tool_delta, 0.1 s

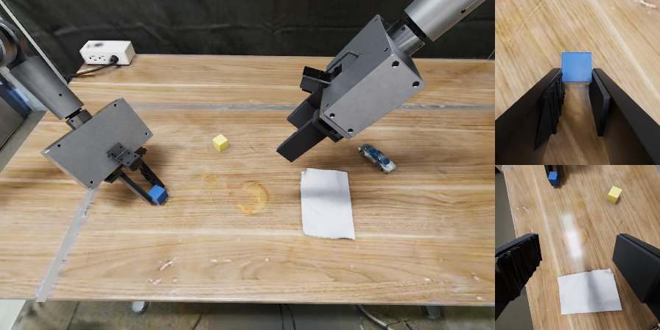R 75 263 250, -52 86 2, 29 16 94, 72. L -189 410 236, 45 85 -26, -49 -1 -87, 24. Base. Head 0 54. Camera 437, 1 81 59, 100 -1 0

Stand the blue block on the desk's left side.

L499501503500500500519 B500500500 E500499
